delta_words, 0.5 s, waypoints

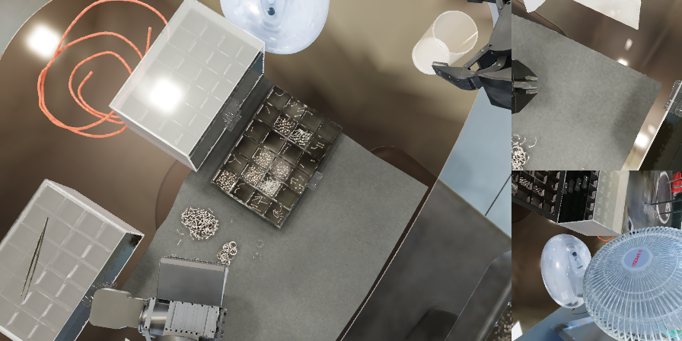R 252 742 314, -74 56 37, 42 -4 91, 105. L -87 936 -75, 0 100 -1, 14 1 99, 5. Camera 976, 0 99 16, 100 0 0

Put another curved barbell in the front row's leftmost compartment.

R right 0 L right 14 up 8 away 23 tipaway 1 cw 5 close 5
